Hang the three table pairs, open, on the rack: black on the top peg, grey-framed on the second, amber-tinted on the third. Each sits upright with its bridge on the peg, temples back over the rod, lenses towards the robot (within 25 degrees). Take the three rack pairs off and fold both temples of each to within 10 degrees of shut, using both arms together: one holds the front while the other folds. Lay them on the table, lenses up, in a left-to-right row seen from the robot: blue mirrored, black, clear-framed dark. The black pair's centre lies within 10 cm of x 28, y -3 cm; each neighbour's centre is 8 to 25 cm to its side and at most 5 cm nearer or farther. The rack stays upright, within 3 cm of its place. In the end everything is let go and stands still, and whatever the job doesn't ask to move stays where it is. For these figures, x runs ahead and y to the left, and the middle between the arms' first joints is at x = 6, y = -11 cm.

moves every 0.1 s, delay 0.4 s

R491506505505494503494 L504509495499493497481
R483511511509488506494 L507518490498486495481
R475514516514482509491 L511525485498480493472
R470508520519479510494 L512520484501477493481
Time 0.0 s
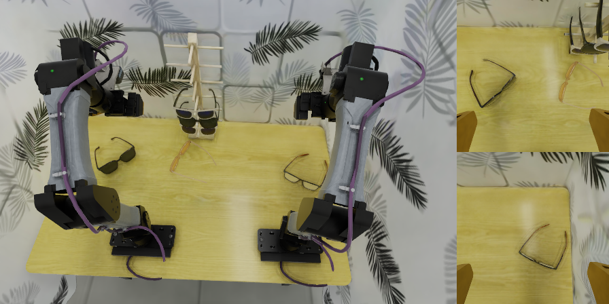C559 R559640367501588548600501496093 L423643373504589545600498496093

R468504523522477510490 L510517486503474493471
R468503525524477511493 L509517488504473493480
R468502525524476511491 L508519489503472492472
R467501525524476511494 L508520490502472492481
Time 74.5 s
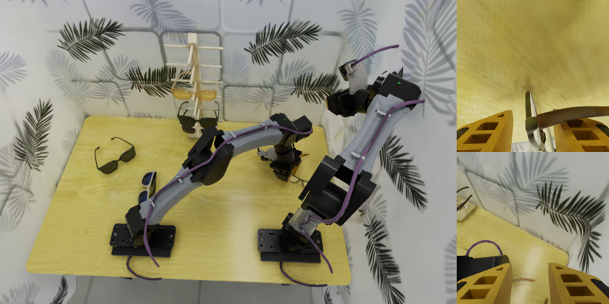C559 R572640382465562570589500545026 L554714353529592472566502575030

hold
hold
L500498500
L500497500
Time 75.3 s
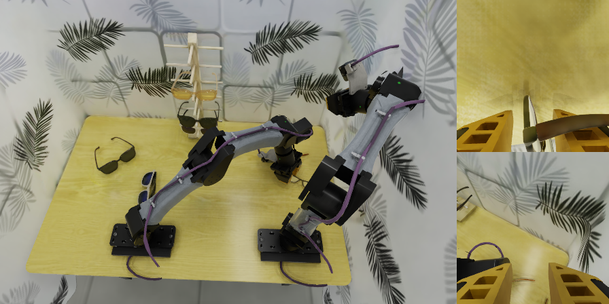C559 R572640382465562570589500545026 L554715352529591472566502575030

L500497501
L500497501
L500498501
L500497501
L500497501
L500498501
L500498501
L500497501
L500498501
L500497500
L500497500
L500497500
L500498500
L500498500
L500498500500500500470
L500498500500500500470
L500498500500500500489
L500498501
L500498500
L500498500
L501498500
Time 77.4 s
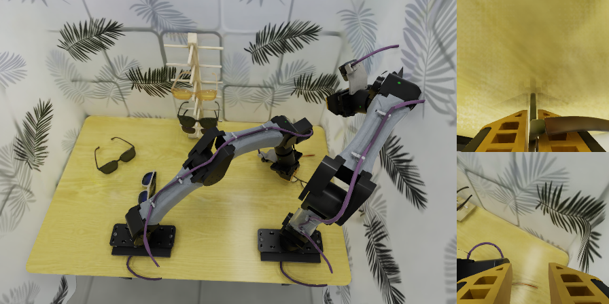C559 R572640382465562570589500545026 L554715352529592473566502575004

L501498500
L501483498
L500469495
L500466494
L492462492
L484462491500500500496
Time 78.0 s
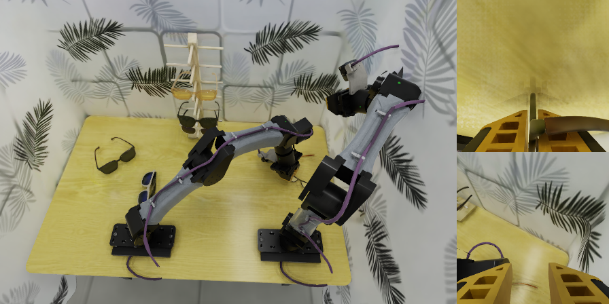C559 R572640382465562570589500545026 L554715352529592472566502575004

L484474492
L474482494500499500500
L466492496500498500500
L466499499
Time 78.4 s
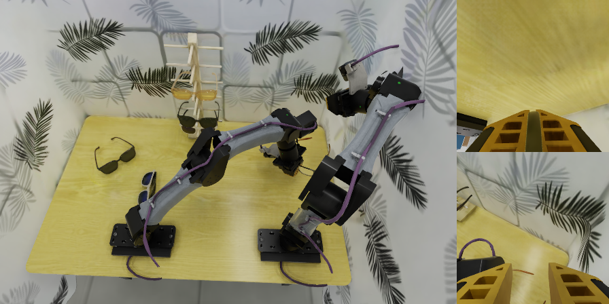C559 R572640382465562570589500545026 L555703352531591474566499575000

R489505494503496501500 L470495505503497495500
R478509488506491502500 L470495512505497492500
R469513483509488502500 L465497513505497492500
R465509481513485501500 L466495514505497492500
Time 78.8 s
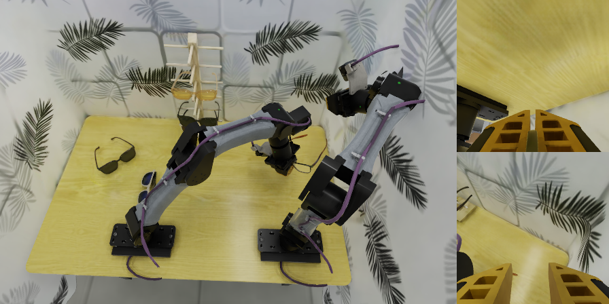C559 R572640382465562570589500545026 L545695346529592473566502575000

R464506482516484500500 L467495514506498491500
R464505483516484500500 L466497512505499492500
R464507483516484501500 L465497511505500492500
R463507483516483501500 L465497511505500492500
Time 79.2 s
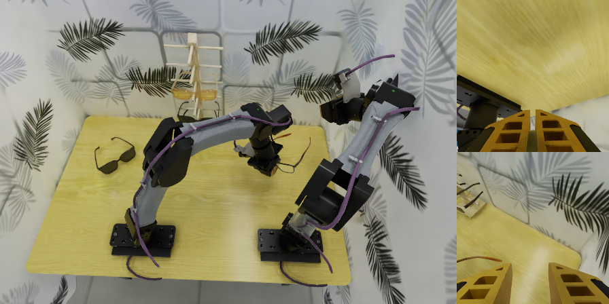C559 R566645378458560568586503550026 L532691345532591476563499578000

R463508483516483501500 L465497509505500492500
R462508482516483501500 L464497509504501492500
R460509481516483502500 L464497509504501492500
R460509481515482502500 L465497508503501492500
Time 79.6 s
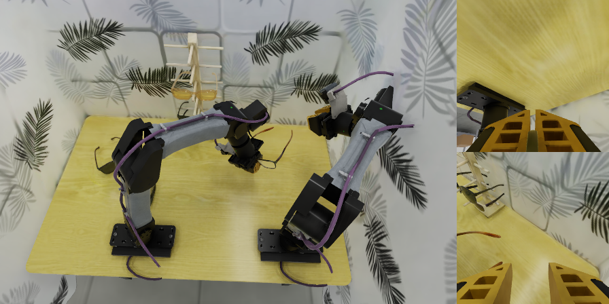C559 R556649372447552568579499562026 L519687347538591481559492580000

R460509481515482502500 L465498507502502492500
R460510480515483503500 L464497506502502492500
R459511478514483503500 L463498505501503493500
R459510478514483503500 L462499503501503494500
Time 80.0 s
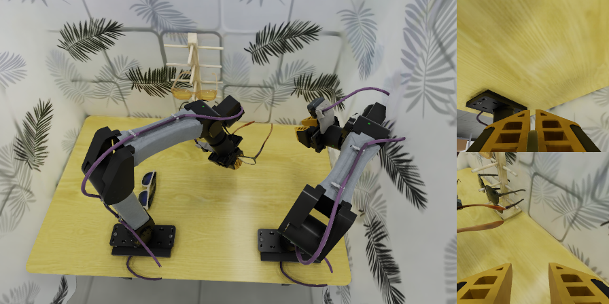C559 R547653366437543565569494572026 L505683349543590488556485582000

R460510479515483503500 L461499501500504494500
R462511478514484504500 L461500499499504494500
R462511478514485504500 L460499499499504494500
R462511479514485504500 L461499498499504494500
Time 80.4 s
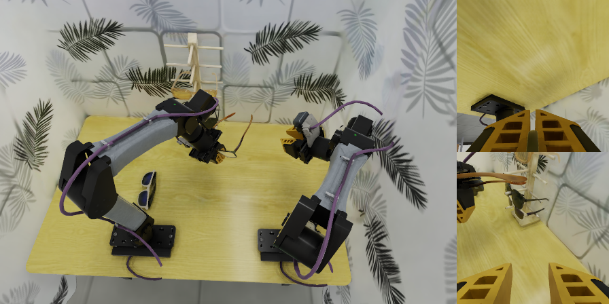C559 R536657360426535558557487581026 L492679353549587495551476583000

R463511480513486504500 L462500497499505493500
R463511482509489505500 L477503494498506494500
R462511485507492505500 L491506491497507495500
R463509488505494504500 L502507490497507496500
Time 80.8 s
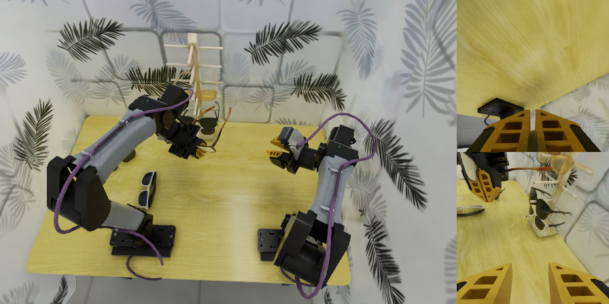C559 R525661353417528549544478587026 L478675356552585500547471583000

R478504498502499503500 L504507492497505496500
R484503505500504502500 L504507494497504496500
R486507506499506501500 L504507495497503496500
R484509502500505501500 L503506496497502497500
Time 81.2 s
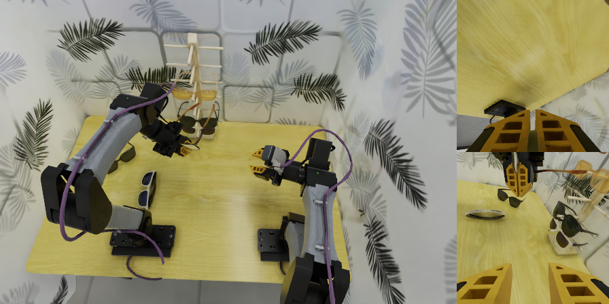C559 R512666344410520538531469590026 L469674357554584501547469582000

R487507504500506501500 L503504499498501498500
R491506507500507501500 L502502501
R493506507500507500500 L501502502
R495505507501507500500 L500503502
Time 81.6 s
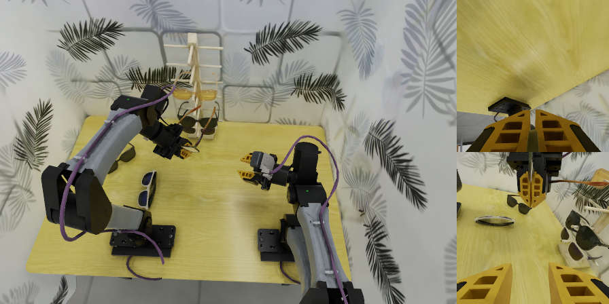C559 R504667341408518534527469591026 L470674355555583498549469581000

R495505506502506500500 L500503502
R494506505502506501500 L500503502
R494506504502505501500 L500502502
R497504504503505501500
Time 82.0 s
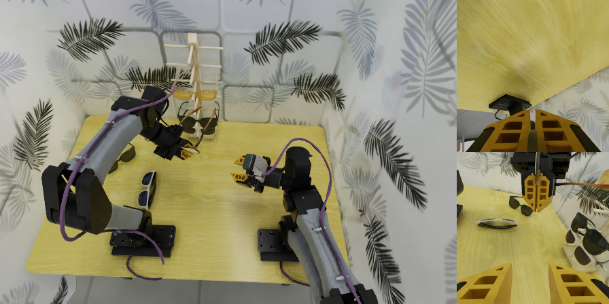C559 R500668340408519534528470591026 L471674354557582497549469581000

R500501506503505501500
R501501506503505501500
R501501505503504501500
R501501504503504501500
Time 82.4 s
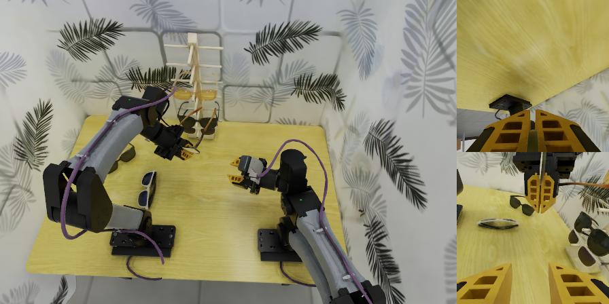C559 R498670340408519534528471592026 L471675354557582496550470581000

R501502503503503501500
R500501502502503501500
R500499502
R500498502
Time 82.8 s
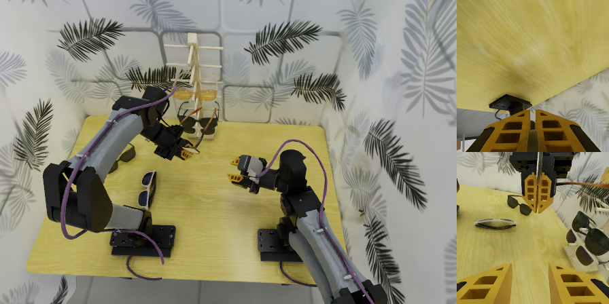C559 R498670340409519536530471591026 L471675354557582496550470581000

hold
hold
hold
hold
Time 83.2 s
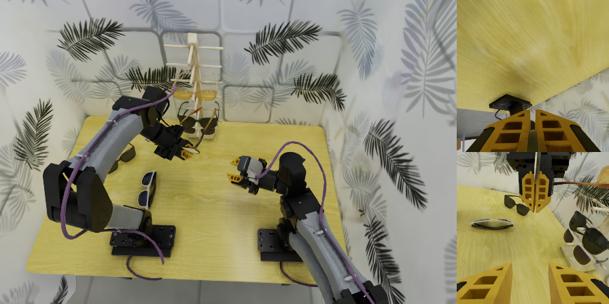C559 R498670341409518539532469590026 L471675354557582496550470581000

hold
L502508502504498506500
L505515503508496512500
L506519504511495516500
L504513507513494516500
L501507512515492514500
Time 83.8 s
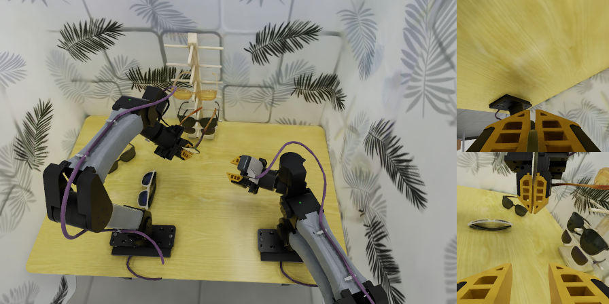C559 R498670341410517539533469589026 L471676354556582497549470582000

L498502513512492509500
L497501511511493508500
L497501510511494508500
L499501508511495508500
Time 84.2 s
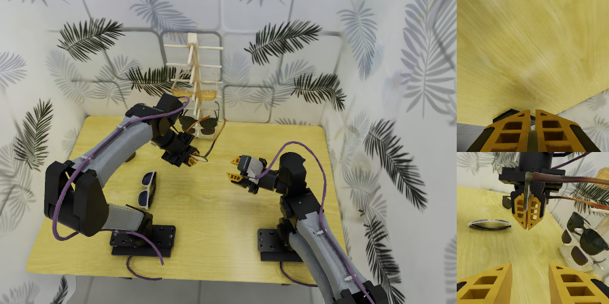C559 R498670341410517539533469589026 L474683353545589500553474580000

L500501508511495508500
L500501509511495508500
L499498509510496506500
L497496508509496504500
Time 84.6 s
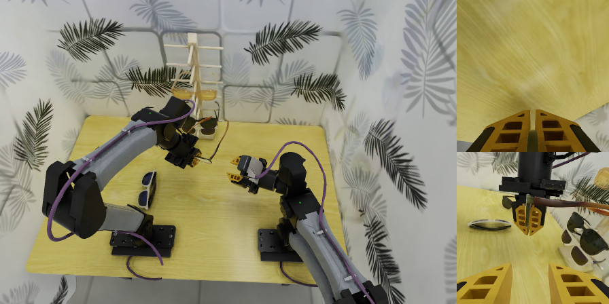C559 R498670341410517539533469589026 L474686354536593507553474581000

L496495508507496503500
L497494506506497502500
L498493506506498501500
L498493505506499501500
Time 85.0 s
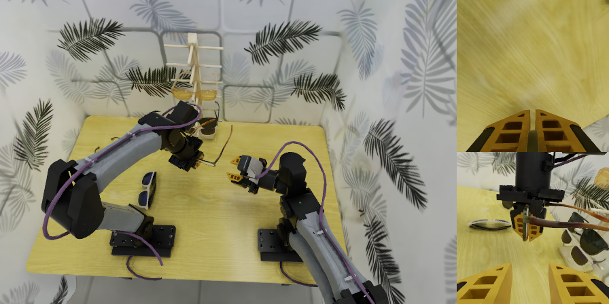C559 R498670341410517539533469589026 L475688355531595511553473581000

L499493504505499500500
L499495503504500500500
L500498502
hold
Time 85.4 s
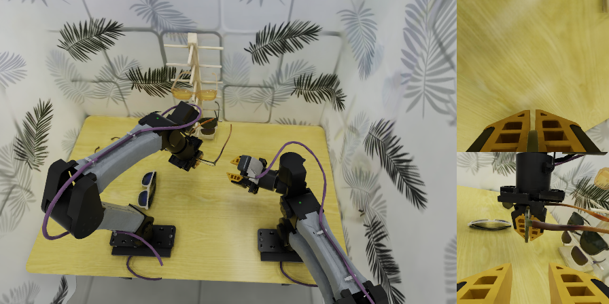C559 R498670341410517539533469589026 L474688355528595514552473581000

hold
hold
hold
R495500501499499498500
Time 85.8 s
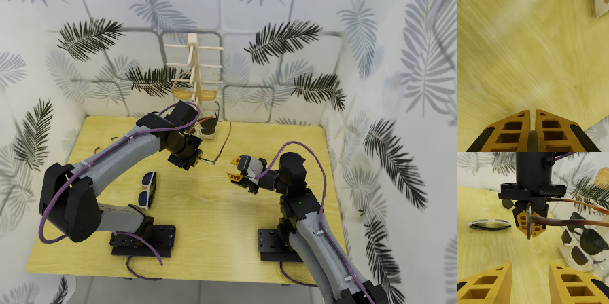C559 R498670341410517539533469589026 L474686356528594518551470580000

R489499502499499497500
R486497505499499496500
R485491509502501497500
R487484514505503499500
R487480516508504501500
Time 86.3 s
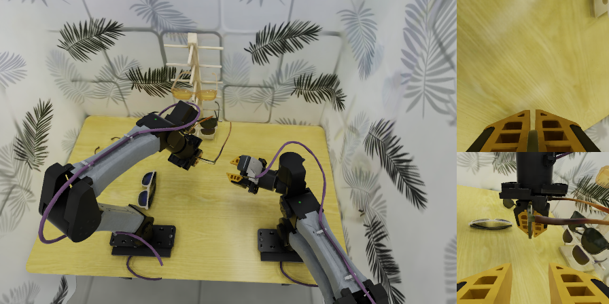C559 R497671341409519538532471590026 L474686357528594518551470580000

R491476516510505502500
R491473516510505504500
R490472516510504505500
R489473516509503505500
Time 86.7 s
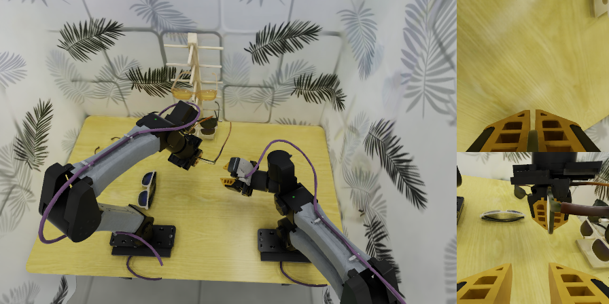C559 R492677340410528532526476594026 L474686357528594518551470580000

R489474515509503505500
R489472515509503505500
R489470515510503506500
R490470514509503506500
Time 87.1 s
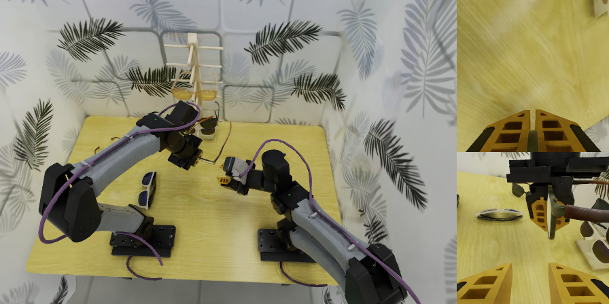C559 R490678341410529533527475593026 L474686357528594518551470580000

R492470513509503506500
R494469512509503506500
R495470511509503506500
R495471510509503506500
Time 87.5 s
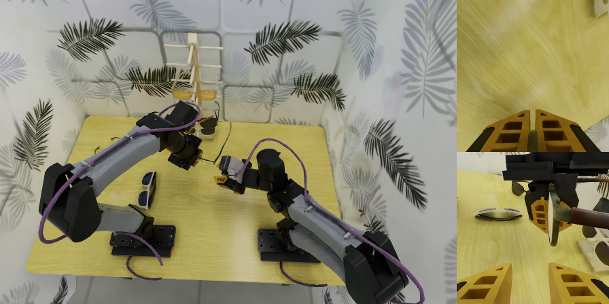C559 R487679343411530534527475593026 L474686357528594518551470580000

R495471510508502506500
R496472509508502506500
R497476508507502505500
R498484505505501503500
